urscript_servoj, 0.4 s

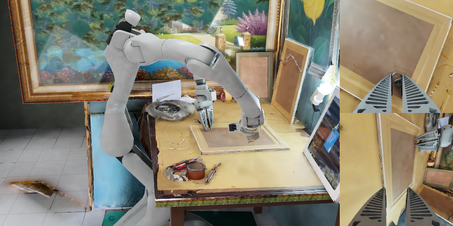R joints 36 -56 -150 -88 -37 28 -28, 393 -125 112, 27 77 -58, 1 60 80, 55. L joints 36 70 47 -133 -42 74 -29, 260 183 38, 12 -26 -96, -89 -45 1, 25. Base. Camera -173 -1702 823, 11 93 -34, 99 -12 0
servoj([0.6274, -0.9729, -2.6174, -1.5285, -0.6459, 0.4873, -0.4905]) # right
rq_move(138) # right
servoj([0.6329, 1.2177, 0.8277, -2.3203, -0.7396, 1.2973, -0.5057]) # left
rq_move(203) # left
set_base([0.000, 0.000, 0.0000])

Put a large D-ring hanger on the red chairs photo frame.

servoj([0.6288, 1.2177, 0.8277, -2.3185, -0.7420, 1.2954, -0.5016]) # left
rq_move(211) # left
set_base([0.000, 0.000, 0.0002])
